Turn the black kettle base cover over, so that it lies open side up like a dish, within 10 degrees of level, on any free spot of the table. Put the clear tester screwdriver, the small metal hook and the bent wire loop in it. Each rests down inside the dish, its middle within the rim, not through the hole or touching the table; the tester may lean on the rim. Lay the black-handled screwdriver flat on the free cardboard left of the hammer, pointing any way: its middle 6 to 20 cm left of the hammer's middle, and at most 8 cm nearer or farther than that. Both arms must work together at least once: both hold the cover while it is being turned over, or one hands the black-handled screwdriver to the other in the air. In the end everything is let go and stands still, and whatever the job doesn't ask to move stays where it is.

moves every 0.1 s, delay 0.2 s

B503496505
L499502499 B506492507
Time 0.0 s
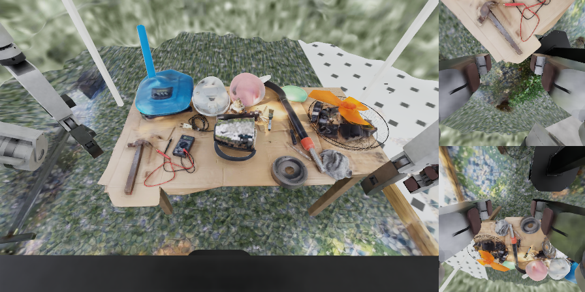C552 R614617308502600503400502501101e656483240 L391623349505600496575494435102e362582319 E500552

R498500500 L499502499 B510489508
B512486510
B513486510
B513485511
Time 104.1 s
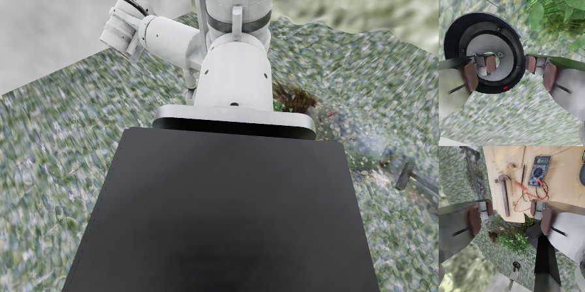C562 R626592144535591524425542449101e508469116 L465753433500600500482500402061e442574395 E595562

R500482500e501483500 L500482500e500482500
R500482500e501483500 L500483500e500482500
R500482500e501482500 L500483500e500483500
R500483500e501482500 L501482500e500482500
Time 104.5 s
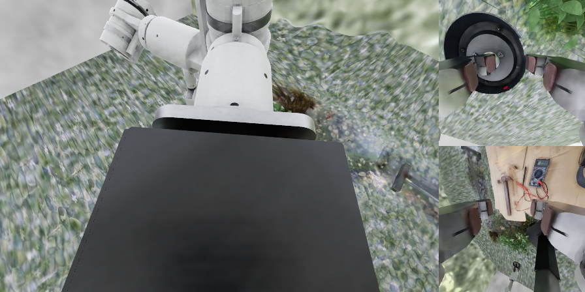C561 R627588146535591524425542449101e510465117 L465749434500600500482500402061e442570396 E595562

R500483500e501483500 L500482500e500482500
R500482500e501483500 L500482500e500482500
R500482500e501483500 L500482500e500482500
R500482500e501482500 L500482500e500482500
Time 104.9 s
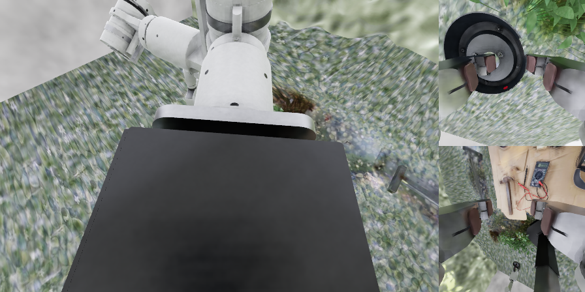C562 R628588144535591524425542449101e510464116 L465749433500600500482500402061e443570395 E595562

R500482500e501482500 L500483500e500483500
R500482500e501483500 L500483500e500483500
R500482500e501483500 L500482500e500482501
R500483500e501483500 L500482500e500482500
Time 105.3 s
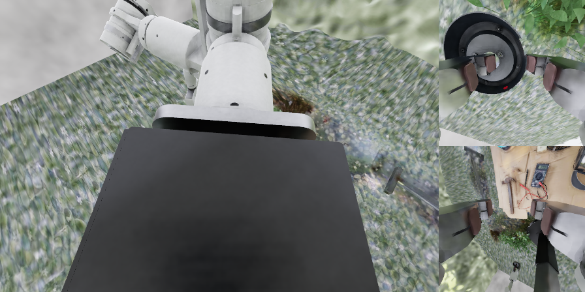C562 R627589148534591524425542449101e510466119 L464750436500600500483500402061e441571398 E595562

R500482500e501482500 L501482500e500483500
R500482500e501482500 L501482500e500482500
R500482500e501483500 L500482500e500482500
R500483499e501483500 L500483501e500483500
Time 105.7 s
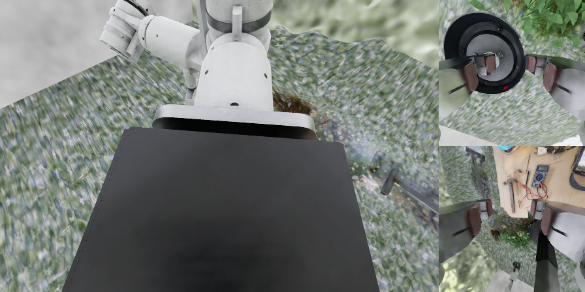C562 R627588140535591523424542450101e510465113 L468749431500600500481500402061e445570392 E595562

R501482500e501482500 L501483501e500483500
R500482500e501482500 L500482500e500482500
R500487500e500487500 L500487500e500486500
R500494500e501495500 L500494500e500494500
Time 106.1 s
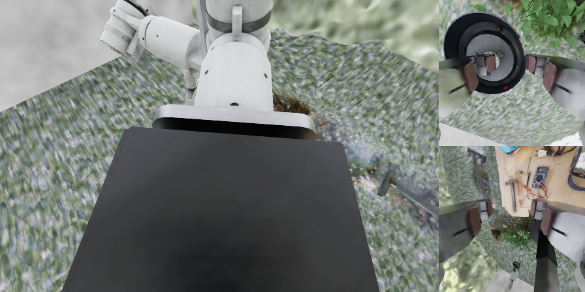C562 R626588145535591524425542449101e509466117 L466750434500600500482500402061e443571396 E595562

Re501498500 Le500499500
Re501498500 Le500499500
Re501498500 Le500499500
Re501498500 Le500499500
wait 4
L506496501
R500500500 L512493503500502500500
L526486506500506500500
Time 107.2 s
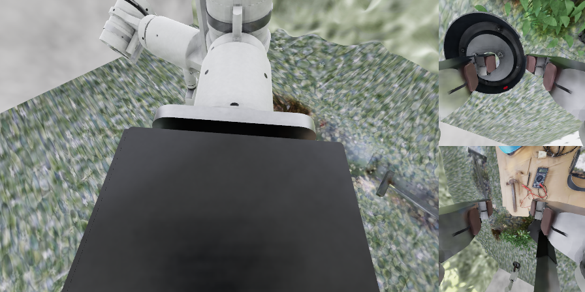C562 R625589144535591524425542449101e507466116 L465750434500600500482500402061e442570396 E595562

R500501500 L539479508500507500500
R500502500 L547475510500508500500
L550473511500509500500e511494511
R500502500 L552472511500510499500e511497510
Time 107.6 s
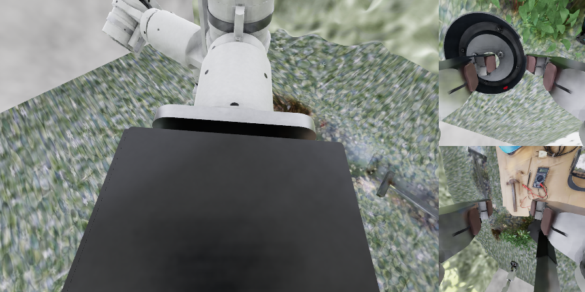C562 R625589144535591524425542449101e507466116 L481742437500600500473500404061e446567401 E595562

R500503500 L554472511500509499500
R499503500 L552472511500509500500
R499504500 L552473511500510500500
R499505500 L552474508500510500500e518504512
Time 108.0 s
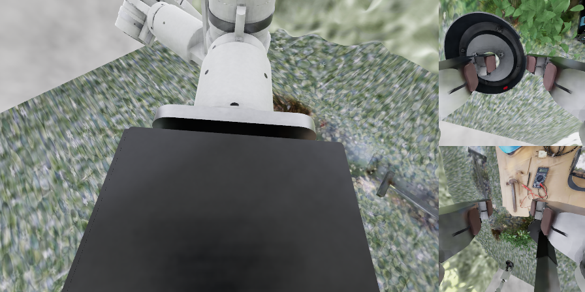C562 R625590144535591523425542450101e507466116 L503730442500600500460500409061e453564407 E595562

R499505500 L552474506501511499500e517508510
R499505500 L556475501500511499500
R499505500 L553477498500512500500
R499506500 L553478494500513499500e524507512
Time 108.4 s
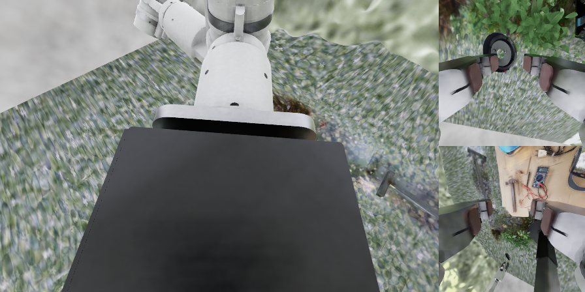C562 R625592144535591523425542450101e507466116 L522720443500600500447500415062e461565412 E595562

R499506500 L552479489500514499500e525509511
R499507500 L554481484500515499500
R499508501 L552482480500515500500
R498508501501500499500 L552483476500516500500
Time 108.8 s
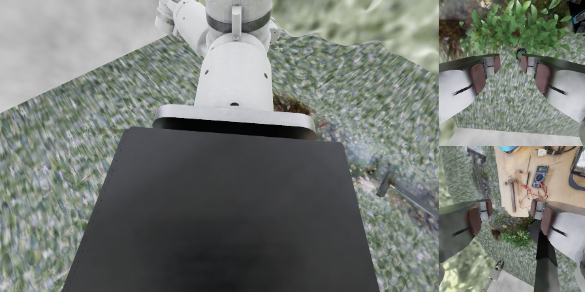C562 R624595144535591523425542450101e508467115 L546710439500600500429500429058e475566419 E595562

R498508500 L552484473500517500505
R498509500 L551485472500517500505e539504509
R499509500 L551485471500517499500e541503507
R498509501 L553484471500517499500
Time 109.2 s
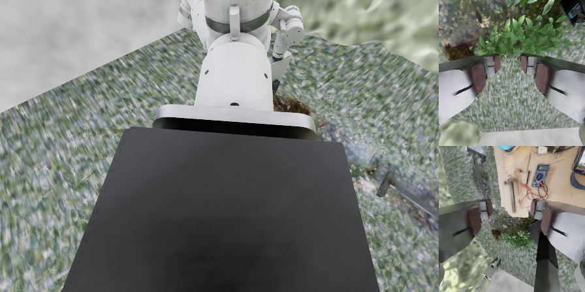C562 R624599144536590524425543450101e508467113 L568703427500600500414500449062e492566424 E595562

R499509501 L551485472501517500500
R499510500 L550485470500517500500
R498510500 L549485470500518500500
R498509500 L546485469500517499500
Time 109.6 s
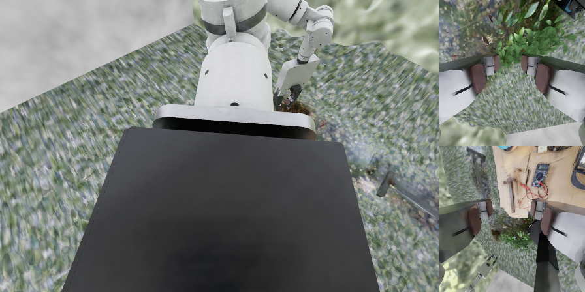C562 R623603144536590524425543450101e509468111 L590697414500600500404500473059e512564425 E595562

R498509500500499499500 L542486466500516499505
R498510500 L536488463501516500505
R498510501 L532489461500516500500
R498510501 L526490458500515500500
